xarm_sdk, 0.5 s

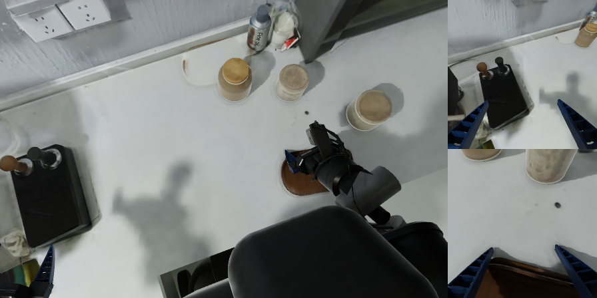R 286 -249 11, 63 7 -77, 11 -99 0, 92. L 246 414 262, 76 -31 -57, -38 -92 0, 101. Camera 172 30 919, 20 -7 -98, -34 -94 0
right.set_servo_cartesian([285.8, -249.2, 11.2, 180.0, -39.2, 6.5])
right.set_gripper_position(773)
left.set_servo_cartesian([246.1, 413.5, 261.8, 179.6, -55.3, -22.1])
left.set_gripper_position(850)

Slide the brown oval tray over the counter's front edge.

right.set_servo_cartesian([224.7, -257.6, 10.1, 180.0, -40.1, 3.8])
right.set_gripper_position(769)
